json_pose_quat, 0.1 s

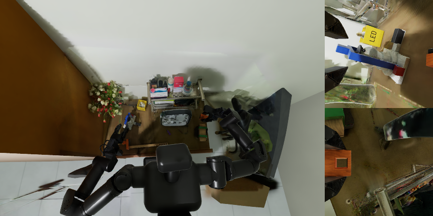R 411 -325 77, 13 37 -92, 94 -34 0, 48. L 348 334 163, 85 -21 -49, 13 97 -21, 53. Camera 72 40 1344, 33 -1 -94, -4 -100 0
{"right": {"position": [0.411, -0.325, 0.077], "rotation": [0.117, -0.801, -0.563, -0.166], "gripper": 0.048}, "left": {"position": [0.348, 0.334, 0.163], "rotation": [0.491, 0.003, 0.862, -0.122], "gripper": 0.053}}

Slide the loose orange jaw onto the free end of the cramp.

{"right": {"position": [0.382, -0.332, 0.111], "rotation": [0.143, -0.718, -0.664, -0.153], "gripper": 0.003}, "left": {"position": [0.325, 0.319, 0.150], "rotation": [0.452, -0.142, 0.867, -0.153], "gripper": 0.054}}
